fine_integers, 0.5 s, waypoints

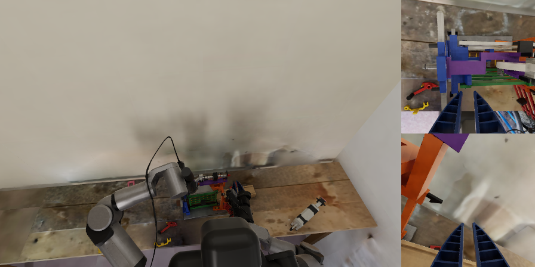R 449 -172 146, 98 -4 -17, 7 -82 57, 12. L 378 93 258, 27 -12 -95, 10 -98 15, 16. Camera -65 41 1203, 65 -4 -76, -9 -100 -3
44890,-17207,14552,20493,6068,16976,1237,37819,9293,25846,29729,1755,4025,1578

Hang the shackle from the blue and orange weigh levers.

46160,-21803,16022,20526,6153,16995,1162,37811,9440,25917,29726,1804,4026,1546
